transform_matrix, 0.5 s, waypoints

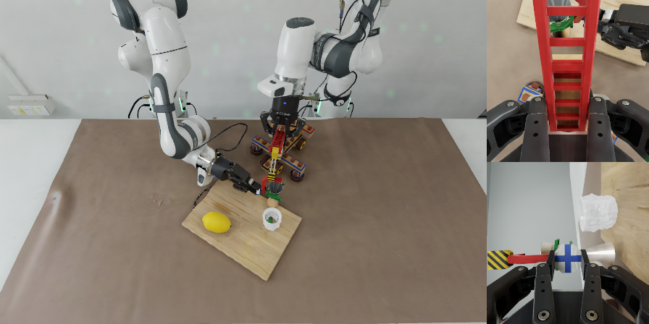R 570 3 100, 56 83 -3, -9 2 -100, 36. L 472 71 221, 32 -7 -95, -25 -97 -1, 32. Camera 1043 -50 897, -59 1 -81, 1 100 1
right matrix: 0.823 -0.090 0.561 0.570 -0.561 0.024 0.827 0.003 -0.088 -0.996 -0.031 0.100; gripper: 0.036
left matrix: 0.914 -0.254 0.318 0.472 -0.244 -0.967 -0.073 0.071 0.326 -0.011 -0.945 0.221; gripper: 0.032

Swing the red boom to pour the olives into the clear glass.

right matrix: 0.822 -0.091 0.563 0.569 -0.563 0.028 0.826 0.002 -0.091 -0.995 -0.028 0.103; gripper: 0.056
left matrix: 0.914 -0.253 0.317 0.472 -0.243 -0.967 -0.072 0.071 0.325 -0.011 -0.946 0.220; gripper: 0.000
